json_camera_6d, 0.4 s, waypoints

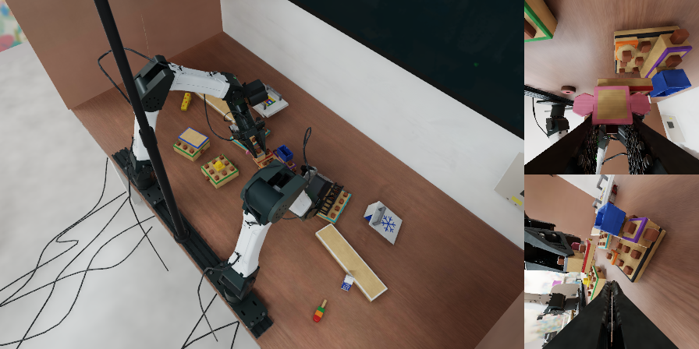R 58 15 1227, -45 -45 77, 49 59 64, 0. L -12 -75 1223, 41 87 27, 84 -48 27, 31. Camera 1070, 0 -59 -81
{"right": {"position": [0.058, 0.015, 1.227], "rotation": [0.743, -0.668, 0.044, 0.493, 0.590, 0.639], "gripper": 0.000}, "left": {"position": [-0.012, -0.075, 1.223], "rotation": [-0.362, -0.118, 0.925, 0.837, -0.477, 0.267], "gripper": 0.031}}

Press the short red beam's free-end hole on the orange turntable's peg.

{"right": {"position": [0.052, 0.016, 1.225], "rotation": [0.732, -0.678, 0.070, 0.474, 0.579, 0.663], "gripper": 0.000}, "left": {"position": [-0.016, -0.067, 1.231], "rotation": [-0.394, -0.065, 0.917, 0.828, -0.459, 0.323], "gripper": 0.000}}
